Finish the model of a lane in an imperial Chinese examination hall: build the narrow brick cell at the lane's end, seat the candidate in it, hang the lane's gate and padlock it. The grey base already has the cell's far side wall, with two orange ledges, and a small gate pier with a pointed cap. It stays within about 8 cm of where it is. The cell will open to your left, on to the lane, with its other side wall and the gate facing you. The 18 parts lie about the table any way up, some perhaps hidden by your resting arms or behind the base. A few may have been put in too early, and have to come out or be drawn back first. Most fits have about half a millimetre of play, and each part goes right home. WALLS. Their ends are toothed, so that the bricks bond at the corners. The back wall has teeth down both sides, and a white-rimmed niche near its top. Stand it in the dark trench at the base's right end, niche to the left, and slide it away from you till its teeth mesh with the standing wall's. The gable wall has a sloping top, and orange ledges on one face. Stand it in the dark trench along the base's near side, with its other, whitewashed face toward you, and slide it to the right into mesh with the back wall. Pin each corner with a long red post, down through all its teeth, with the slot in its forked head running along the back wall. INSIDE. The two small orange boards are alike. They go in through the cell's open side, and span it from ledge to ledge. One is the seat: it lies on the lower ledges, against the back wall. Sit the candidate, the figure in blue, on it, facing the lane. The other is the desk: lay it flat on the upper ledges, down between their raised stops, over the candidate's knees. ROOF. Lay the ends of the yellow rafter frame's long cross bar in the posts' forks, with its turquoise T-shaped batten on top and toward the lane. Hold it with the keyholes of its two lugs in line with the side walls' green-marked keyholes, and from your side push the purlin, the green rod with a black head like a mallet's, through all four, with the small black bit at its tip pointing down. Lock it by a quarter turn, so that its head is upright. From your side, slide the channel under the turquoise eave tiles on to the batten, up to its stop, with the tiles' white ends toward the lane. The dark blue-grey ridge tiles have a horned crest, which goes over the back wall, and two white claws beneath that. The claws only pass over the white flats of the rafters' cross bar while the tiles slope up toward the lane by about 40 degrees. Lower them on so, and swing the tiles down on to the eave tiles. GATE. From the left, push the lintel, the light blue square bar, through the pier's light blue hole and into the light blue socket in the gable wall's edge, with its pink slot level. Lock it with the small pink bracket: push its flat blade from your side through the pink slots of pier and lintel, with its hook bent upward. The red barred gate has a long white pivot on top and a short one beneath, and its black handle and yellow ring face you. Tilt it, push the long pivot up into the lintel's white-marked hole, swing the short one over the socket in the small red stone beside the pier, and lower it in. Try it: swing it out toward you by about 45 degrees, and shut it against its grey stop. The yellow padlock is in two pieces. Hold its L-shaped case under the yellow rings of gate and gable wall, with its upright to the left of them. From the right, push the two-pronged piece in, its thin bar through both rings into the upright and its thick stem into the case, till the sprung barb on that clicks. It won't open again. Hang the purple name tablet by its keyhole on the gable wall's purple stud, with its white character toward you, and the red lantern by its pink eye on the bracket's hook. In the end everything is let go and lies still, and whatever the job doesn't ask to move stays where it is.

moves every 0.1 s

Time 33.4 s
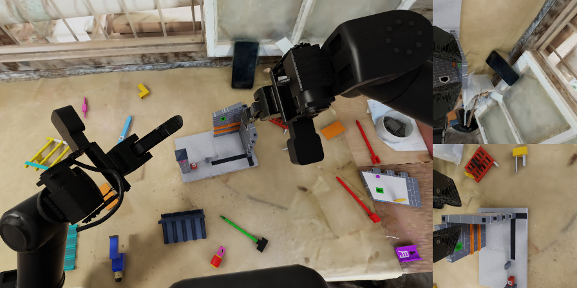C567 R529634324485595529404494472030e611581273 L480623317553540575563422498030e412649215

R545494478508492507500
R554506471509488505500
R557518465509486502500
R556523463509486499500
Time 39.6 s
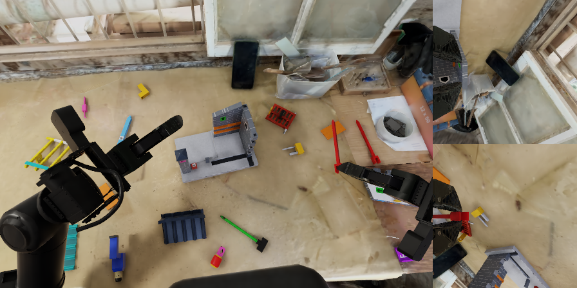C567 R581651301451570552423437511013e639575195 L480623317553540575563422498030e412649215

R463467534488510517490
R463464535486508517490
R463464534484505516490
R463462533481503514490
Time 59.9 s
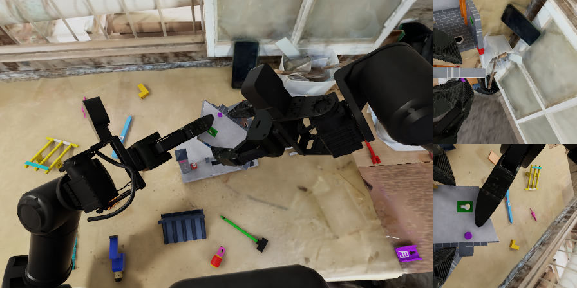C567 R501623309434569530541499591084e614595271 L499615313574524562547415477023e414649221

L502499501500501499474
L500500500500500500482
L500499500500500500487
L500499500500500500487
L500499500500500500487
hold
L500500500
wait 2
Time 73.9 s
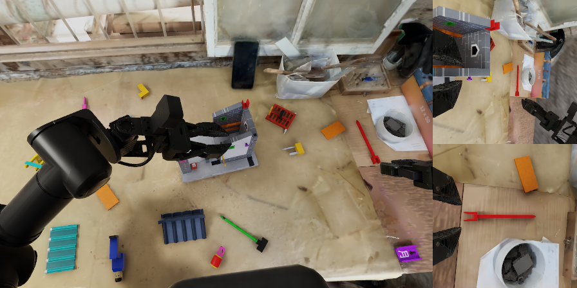C567 R627672309491588547598501517034e639566211 L510641313584549523526501403025e401625241

hold
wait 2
R500504503
R499509506
R497514508
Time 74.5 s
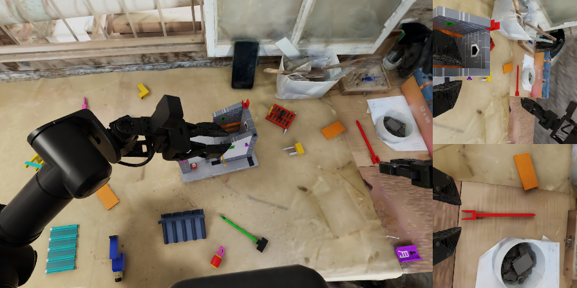C567 R628674311491588547599501517034e640568212 L510641313584549523526501403025e401625241

R497516508
R497515507
R498513506
R498509505
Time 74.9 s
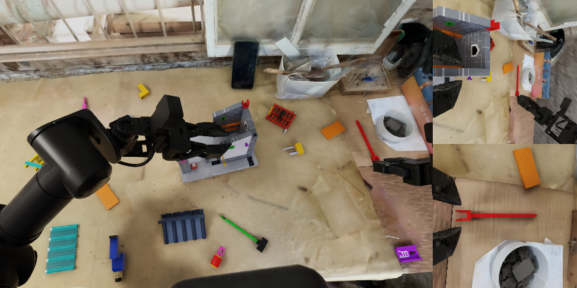C567 R627679313491588547599501517034e641572216 L510641313584549523526501403025e401625241

R499507504
R499504502499500499472
R499501501499500499472
R498499501500500500479
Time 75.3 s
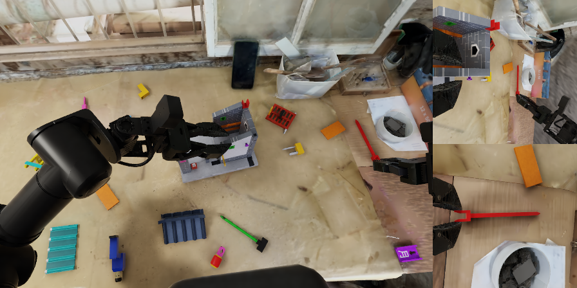C567 R627680314492588546599500517016e641573217 L510641313584549523526501403025e401625241

R499500501501500500490
R500500501500500500490
R500500499500500500490
hold
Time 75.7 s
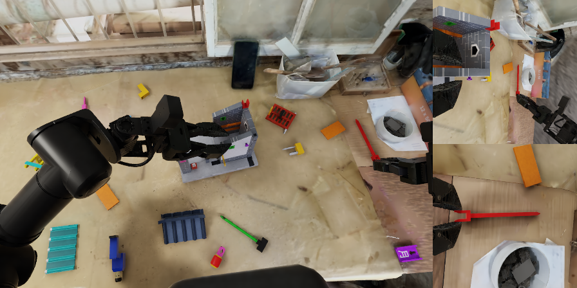C567 R627680314492588546599500517016e641573217 L510641313584549523526501403025e401625241

hold
hold
hold
R500495500 L496498499502501500493
R500490500 L491496498504503501493
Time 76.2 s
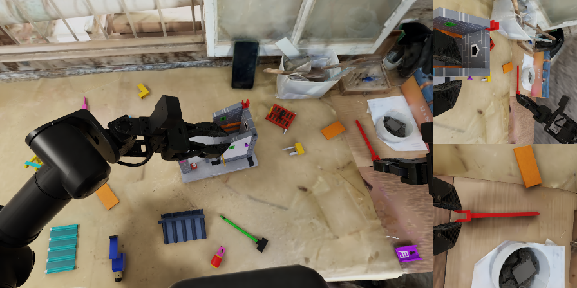C567 R627680313492588546599500517016e641572216 L509640313584549523524503403022e399624240

R499482502501499501490 L482489490503505501494
R498477503502497501490 L476482483501507501500
R491473503507490503490 L478477474502506502500
R483471503511484506490 L484477467502504503500
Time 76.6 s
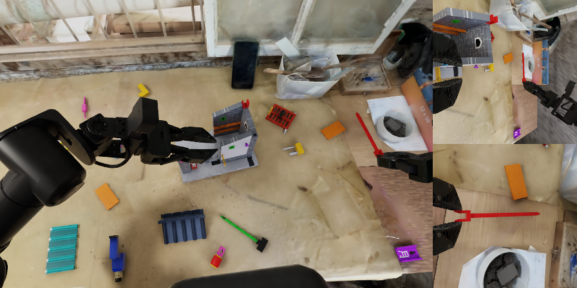C567 R623670315483584551596503527016e640569212 L501633304585551516516505401019e393619235

R470474495512477508490 L500486468501500501500
R457475491512472510490 L512495476501496498500
R447481486510469511490 L515502482498497497500
R444484486509468511490 L511503489497499497500
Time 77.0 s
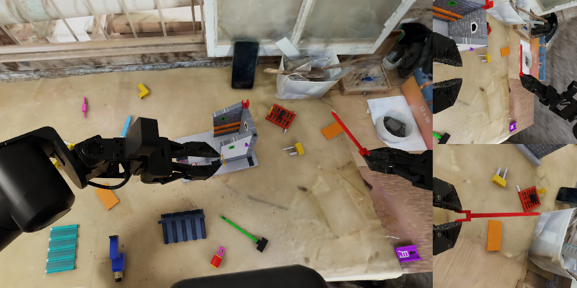C567 R604660311449571549575509565016e639566208 L504631295585549519519504402019e391618232

R440489489507468511490 L506501496
R437492492507467510490 L503500499e504507501
R435493495507468508490 Le503506501
R434493497506469507490 L502500499
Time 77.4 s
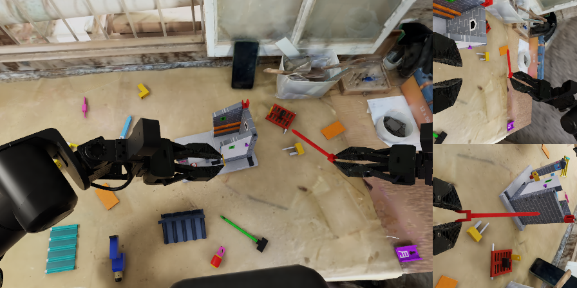C567 R579657306423560524536510593016e641576217 L505632295586548518519503402019e392620232

R433492498506470506490
R433492499506472506490
R438491498505476505490
R445492497504480504490
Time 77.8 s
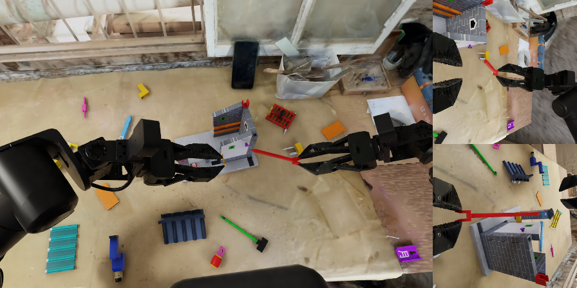C567 R555655303416554497499505600016e640589230 L505632295586548518519502402019e392620232

R457492497504485503490
R465493497503488502490
R477495498502492501490
R483495499502495501490e495514508
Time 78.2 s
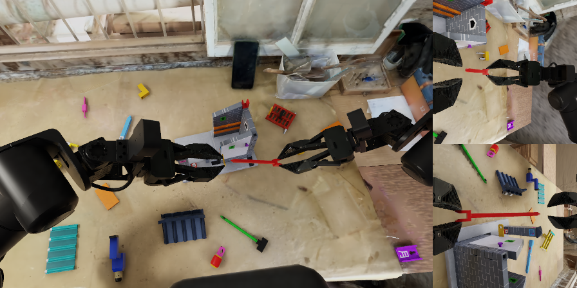C567 R543653302416552487485501599016e637596237 L505632295586548518519503402019e392620232

R493497499e498509503
R496500498
R500502498
hold
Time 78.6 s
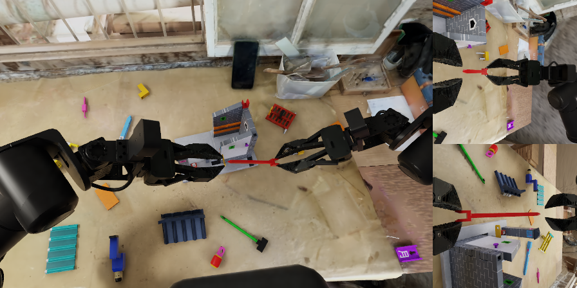C567 R542653302416552486483500599016e637598238 L505632295586548518519503402019e392620232

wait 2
L504501501
L508503502500500501500
L511505502
L512505503499501501500
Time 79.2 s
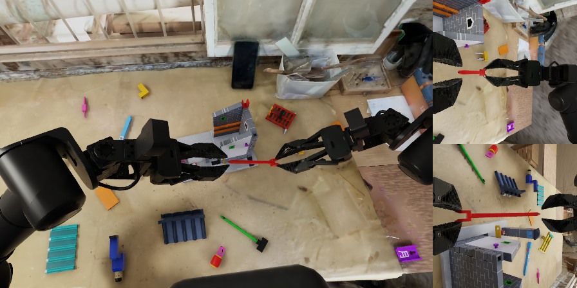C567 R542653301416552485483500599016e637598238 L509633296585549518519503402019e394622235

L512506502
L511506502
L507506501
L505505501
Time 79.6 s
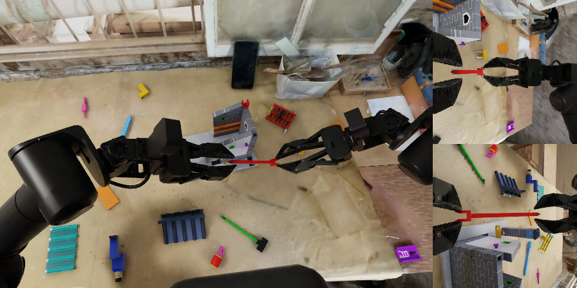C567 R542653302416552485483500599016e637598238 L512635296585549517519502402019e397624238

L502502501500500500482
L501501500500500500482
L500501500500500501488
L499501500500500501495
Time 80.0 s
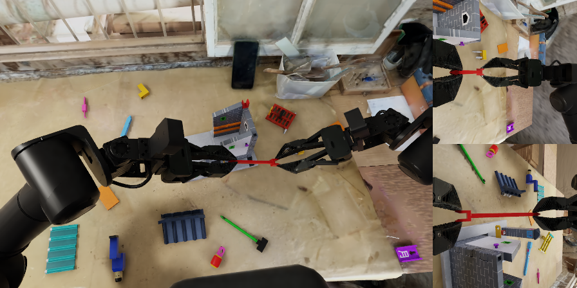C567 R542653302416552485483500599016e637598238 L513635297585549517519503402007e398624238

L499501500500500500495
L499501500500500500495
hold
hold
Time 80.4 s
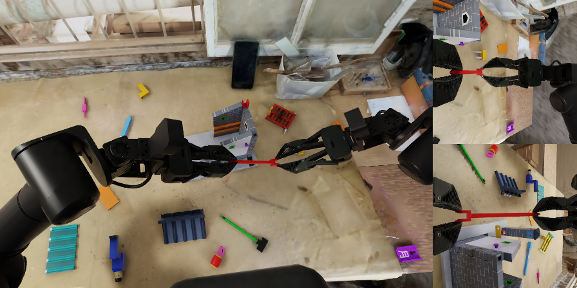C567 R542653302416552486483500599016e637598238 L513635297586549517519503402007e398624238

hold
hold
R500500500500500500514
R500500500500500500512
R500500500500500500509
